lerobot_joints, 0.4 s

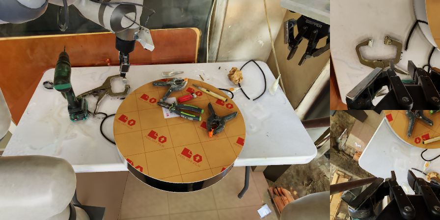R joints 14 -26 -14 -131 -7 107 50, 422 -321 343, 0 0 -100, 73 68 0, 31. L joints 8 21 -19 -111 23 122 -132, 588 252 127, -6 22 -97, -95 -31 -1, 33. Camera -116 -4 694, 66 7 -75, 10 -100 -1
{"right_j1.pos": 14.1, "right_j2.pos": -25.5, "right_j3.pos": -14.1, "right_j4.pos": -131.5, "right_j5.pos": -6.7, "right_j6.pos": 106.8, "right_j7.pos": 50.1, "right_grip.pos": 35, "left_j1.pos": 8.3, "left_j2.pos": 21.5, "left_j3.pos": -18.9, "left_j4.pos": -110.6, "left_j5.pos": 23.2, "left_j6.pos": 122.5, "left_j7.pos": -131.8, "left_grip.pos": 38}

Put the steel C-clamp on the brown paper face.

{"right_j1.pos": 14.1, "right_j2.pos": -25.5, "right_j3.pos": -14.1, "right_j4.pos": -131.5, "right_j5.pos": -6.7, "right_j6.pos": 106.8, "right_j7.pos": 50.1, "right_grip.pos": 35, "left_j1.pos": 10.0, "left_j2.pos": 24.4, "left_j3.pos": -15.2, "left_j4.pos": -109.1, "left_j5.pos": 22.5, "left_j6.pos": 122.9, "left_j7.pos": -134.2, "left_grip.pos": 44}
